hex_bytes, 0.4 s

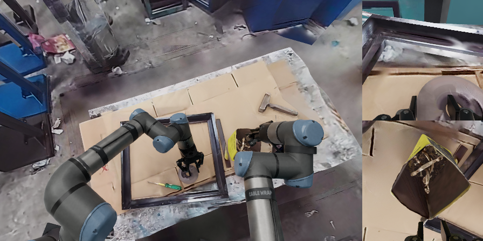R 294 857 235, -21 95 25, -78 -1 -63, 26. L 64 1082 97, 24 71 -67, -94 -1 -35, 42. Camera 1098, 0 95 32, 100 0 0

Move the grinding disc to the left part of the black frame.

800800800800800800B6588C80376B800800800F8D
